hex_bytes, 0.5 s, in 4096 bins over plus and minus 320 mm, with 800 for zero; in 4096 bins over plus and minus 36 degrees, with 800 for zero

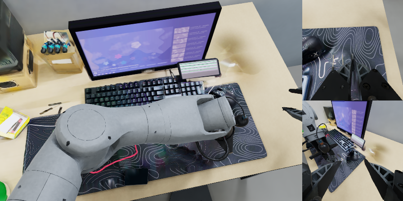R 401 610 290, -68 57 46, 55 0 83, 69. L 260 776 236, 42 90 9, 20 0 -98, 6. Camera 806, 0 90 43, 100 0 0

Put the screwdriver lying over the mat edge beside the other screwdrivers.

80080080080080080025A7F27FD81E80A800803CA7
